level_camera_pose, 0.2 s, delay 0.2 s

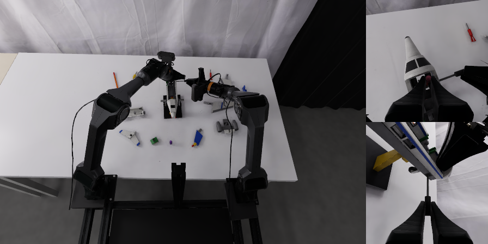R 51 816 698, -74 35 57, -3 -87 50, 9. L -37 787 704, 22 82 53, 96 -9 -27, 8. Camera 918, 2 87 49, 100 -2 0
R513704425426535557497413550009 L491697426522582553596491473008

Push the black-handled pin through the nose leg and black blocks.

R509704424426535557497413550000 L491697426523582553596491473000
